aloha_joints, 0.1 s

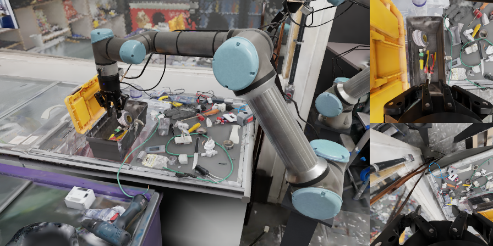R joints 76 -125 111 -105 -83 -11, 379 -231 418, 50 0 -87, 2 100 1, 88. L joints 92 -51 57 -95 -89 -105, 747 473 181, -1 1 -100, -95 -31 1, 34. Camera 26 1079 708, 46 -71 -53, -84 -54 0
[1.611, -0.895, 0.998, -1.666, -1.560, -1.837, 0.39, 1.319, -2.188, 1.940, -1.829, -1.449, -0.194, 1.00]

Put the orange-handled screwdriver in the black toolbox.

[1.582, -0.941, 0.996, -1.621, -1.560, -1.866, 0.40, 1.319, -2.188, 1.940, -1.829, -1.449, -0.194, 1.00]
